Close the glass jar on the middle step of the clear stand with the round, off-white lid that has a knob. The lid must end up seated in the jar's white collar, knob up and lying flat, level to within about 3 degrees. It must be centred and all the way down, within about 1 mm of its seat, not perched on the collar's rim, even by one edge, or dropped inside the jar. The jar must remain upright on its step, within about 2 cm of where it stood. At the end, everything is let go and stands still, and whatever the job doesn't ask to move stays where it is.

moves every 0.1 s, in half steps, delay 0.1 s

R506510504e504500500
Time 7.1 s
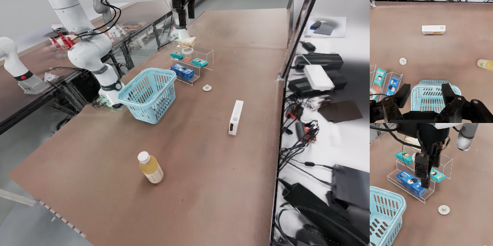C548 R498546415498600500460499408063e389494452

R525536512500498500500e512504499
R552576528500494500500e528508498
R574616547500492498500e540514499
R581644562500490498500e548516502
R574662575500490498500e551520508
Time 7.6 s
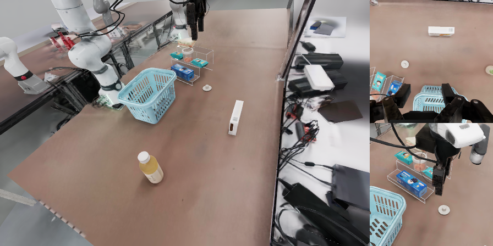C548 R511569424498600500466499406063e396497452

R567676589500490498500e557524512
R554686598500488498500e557528516
R536686604500488498500e556530520
R518676601500488498500e552530524
R501662596500490496500e546530527
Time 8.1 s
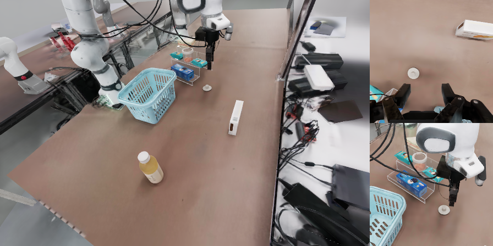C548 R522612448498600500476500403063e409503456

R488640583500492496500e538526525
R481614568500492498500e530522522
R482582550e523518518
R490544527e513510511
R497512508e502502504
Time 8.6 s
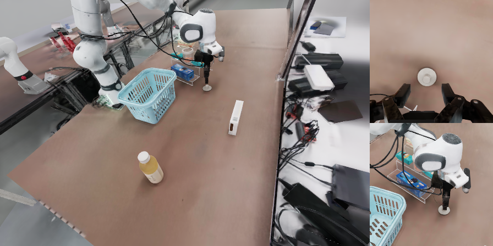C548 R518645467499600500483500401063e418509461

R502496498
R502496498
hold
hold
R500520500500498500477
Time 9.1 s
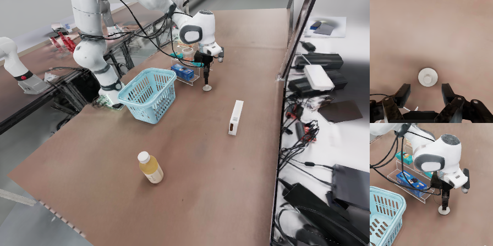C548 R519644467500600500483500401063e419510462

R500534500500498500477
R500542500500500498479
R502530498500500498486
R500518498500500500493
R500516498
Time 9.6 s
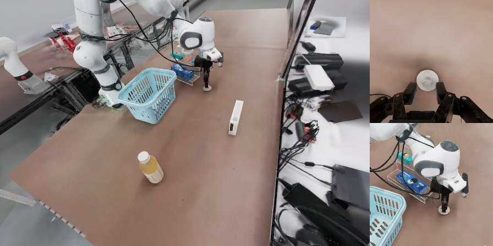C548 R518652467500600500483500401040e422513462

R502516500
R502514500
R502514500
R502514500
R504512500
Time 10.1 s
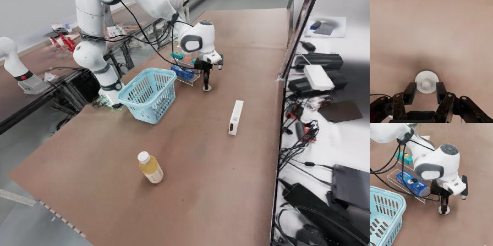C548 R518656467499600500483500401040e424514462

R504504500
hold
hold
hold
hold
R500500500500500500460
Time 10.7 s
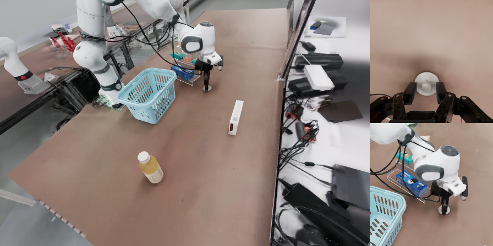C548 R518656467500600500483500401040e424515462

R500500500500500500460
R500500500500500500461
R500502500500500500468
R500502500500500500476
R500502500500500500480
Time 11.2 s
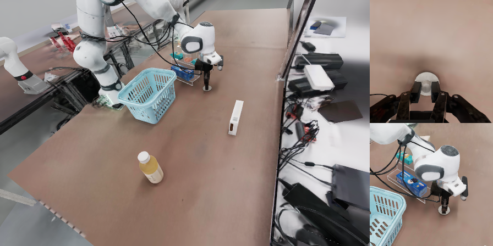C548 R518656467500600500483500401020e423514462

R500486500500500500480
R498470500500500500480
R494426506
R491396511
R486384523
R480394532
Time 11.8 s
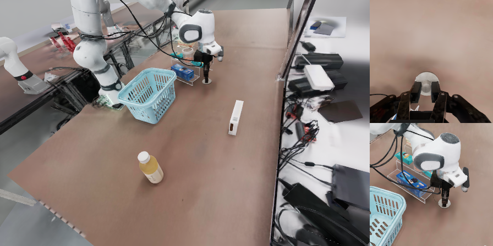C548 R518637469500600500484500401020e415507462

R474408548
R470412556
R479448536
R493488509
R501514490
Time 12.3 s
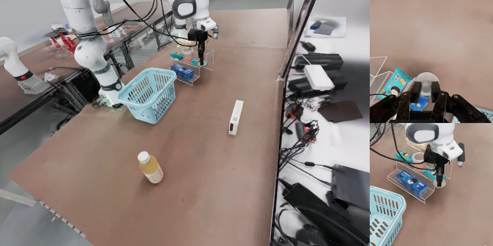C548 R512620478499600500483500401020e404500464

R504506496
R500494504
R498496502
hold
hold
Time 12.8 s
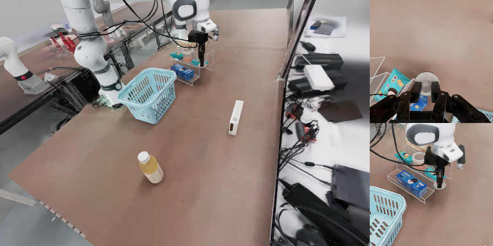C548 R513621478499600500484500401020e405500464

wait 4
R500498504500496500490e498498500
R495494510500488500490e492496503
R488486521500478500490e486492505
R478478532500468500490e476488506
R471472540500460500490e470486506
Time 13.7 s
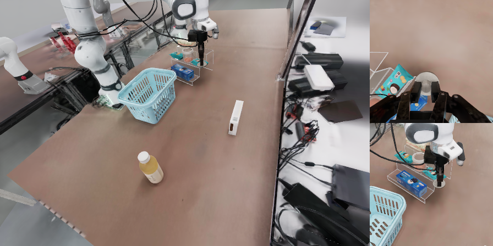C548 R511618482500600500499500400020e403499465

R467470545500452500490e466484507
R463468547500448500490e464484507
R460466549500444500490e460484507
R456464550500440500490e458484505
R452466550500440502490e458486503
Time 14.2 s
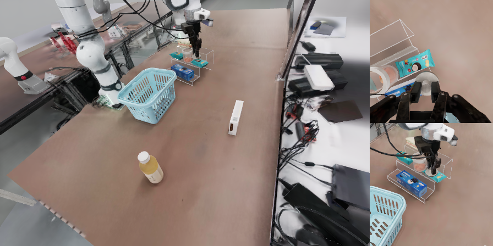C548 R503611494500600500543500410020e395496466

R451468546500440502490e460486501
R453470544500442500490e462488499
R455472540502446500490e462488497
R456474533500450500490e465490495
R462478527500456502490e472492496
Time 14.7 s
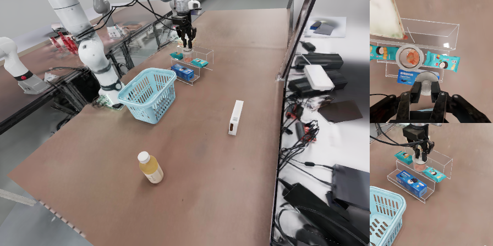C548 R490602507500600500586500449020e385493467

R468484523500464500490e476494496
R477488514500476500490e482496495
R486492507500486500490e488498497
R494496502e496500498
hold
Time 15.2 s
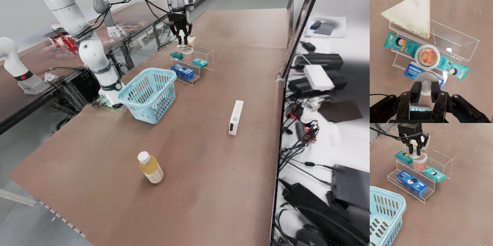C548 R486600511500600500594500466020e381492466

hold
hold
hold
R512518527e525506512
R532558584e569520541
R538576607e586530554
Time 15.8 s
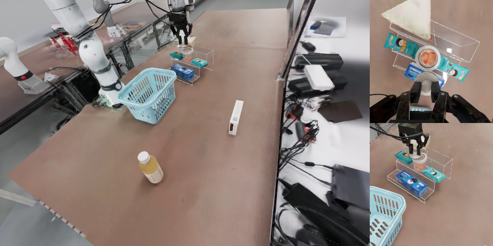C548 R488603517500600500594500467020e383492468

R525550562e553520534
R510498501
R501478482
R494498498
R498512504
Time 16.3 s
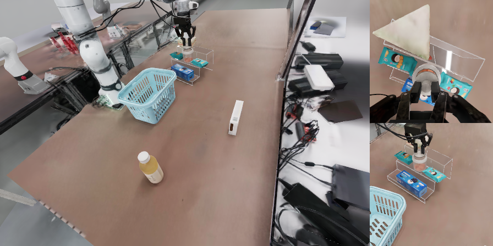C548 R490609525500600500594500467020e392495473

hold
hold
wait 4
R498506500
R500512500
R502512502
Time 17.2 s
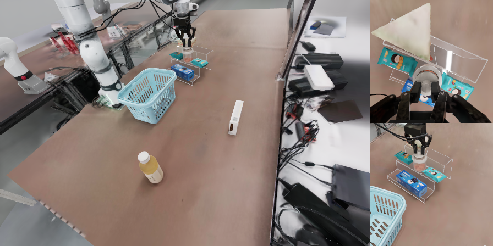C548 R490610525500600500594500467020e392495473

R504512502
R502510502
R502510502
R502510502
R502508500
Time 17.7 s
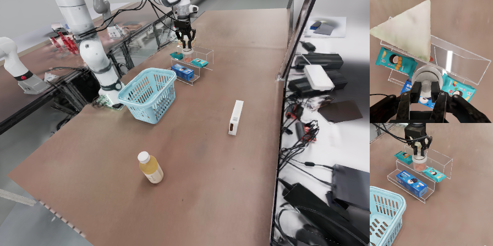C548 R491613525500600500594500467020e393496474

R502508500
R502508500
R502510500
R502510500
R500500500
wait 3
R500500500500500500520
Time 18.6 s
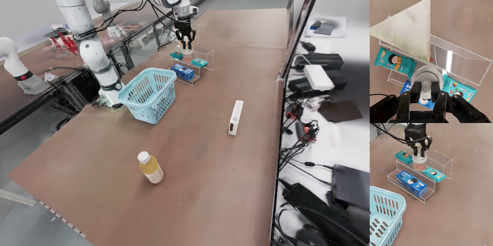C548 R490614525500600500594500467020e393496474

R500500500500500500520
R500500500500500500520
R500500500500500500515
R500490500500500500508
R500480500
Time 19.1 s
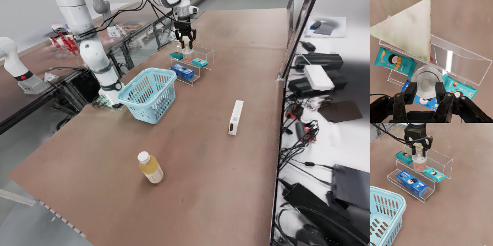C548 R490614525500600500594500467040e392496473

R500450500
R500428500
R500416500
R498422500
R500460500
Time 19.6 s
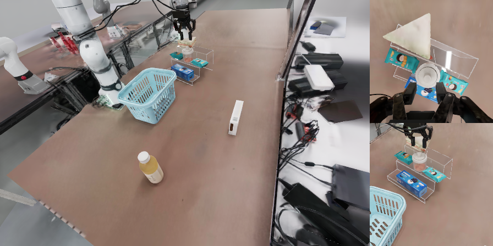C548 R491596525500600500594500467040e389494471

R500490500
R500508500
R502504502
hold
hold
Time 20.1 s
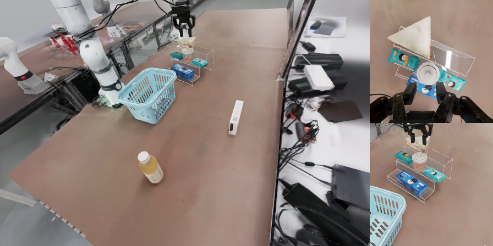C548 R491595525500600500594500467040e388494471

hold
hold
hold
hold
hold
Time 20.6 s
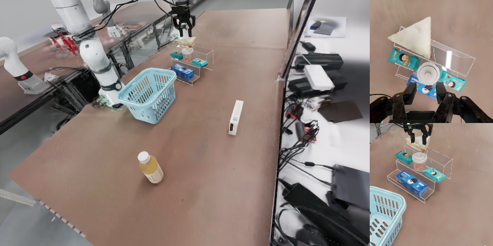C548 R491595525500600500594500467040e388494471

hold
hold
hold
hold
hold
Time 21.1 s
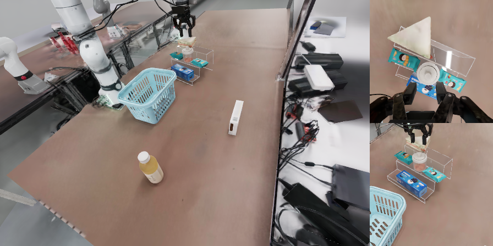C548 R491595525500600500594500467040e388494471

done
